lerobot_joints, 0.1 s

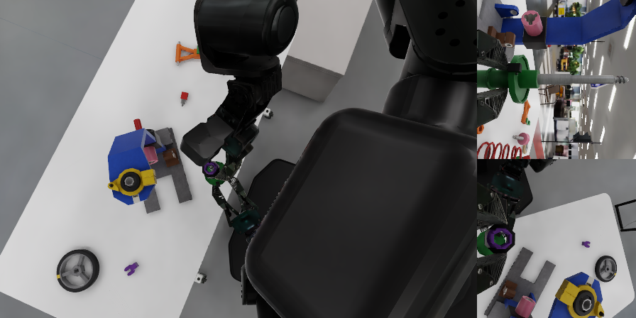R joints -74 -61 75 -147 -109 62 -33, 251 -47 324, 18 48 -86, 94 -34 0, 37. L joints 5 17 -64 -53 -2 -57 31, 247 -51 109, 82 -58 0, -58 -82 1, 25. Camera 161 16 958, 7 -16 -98, -93 -38 0
{"right_j1.pos": -74.3, "right_j2.pos": -60.8, "right_j3.pos": 75.4, "right_j4.pos": -147.1, "right_j5.pos": -108.8, "right_j6.pos": 61.8, "right_j7.pos": -32.7, "right_grip.pos": 39, "left_j1.pos": 4.8, "left_j2.pos": 16.7, "left_j3.pos": -63.9, "left_j4.pos": -53.0, "left_j5.pos": -2.0, "left_j6.pos": -56.7, "left_j7.pos": 31.3, "left_grip.pos": 26}

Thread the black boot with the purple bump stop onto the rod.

{"right_j1.pos": -74.3, "right_j2.pos": -60.8, "right_j3.pos": 75.4, "right_j4.pos": -147.0, "right_j5.pos": -108.8, "right_j6.pos": 61.8, "right_j7.pos": -32.7, "right_grip.pos": 0, "left_j1.pos": 4.8, "left_j2.pos": 16.9, "left_j3.pos": -63.9, "left_j4.pos": -53.6, "left_j5.pos": -2.0, "left_j6.pos": -56.4, "left_j7.pos": 31.3, "left_grip.pos": 0}
